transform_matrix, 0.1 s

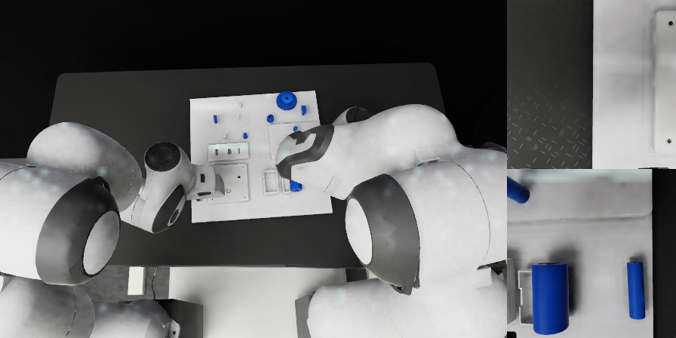R 360 -208 95, -1 17 -99, 1 -99 -17, 78. L 314 134 66, -1 0 -100, 4 -100 0, 45. Camera 15 -39 1057, 35 0 -94, -4 -100 -1
right matrix: 1.000 0.015 -0.006 0.360 0.015 -0.986 0.168 -0.208 -0.003 -0.168 -0.986 0.095; gripper: 0.078
left matrix: 0.999 0.039 -0.009 0.314 0.039 -0.999 -0.004 0.134 -0.009 0.004 -1.000 0.066; gripper: 0.045

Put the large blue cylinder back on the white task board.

right matrix: 1.000 0.023 -0.006 0.348 0.023 -0.996 0.089 -0.274 -0.004 -0.089 -0.996 0.126
left matrix: 0.999 0.031 -0.017 0.321 0.031 -1.000 0.004 0.215 -0.017 -0.005 -1.000 0.109; gripper: 0.078
